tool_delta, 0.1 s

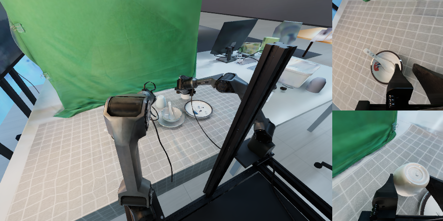R 146 542 858, 27 67 69, 93 0 -36, 69. L -187 512 524, -50 84 21, 68 23 69, 38. Camera 602, 0 64 77, 100 0 0

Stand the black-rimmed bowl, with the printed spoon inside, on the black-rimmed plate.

R502498503500503499476 L489502521499500500499
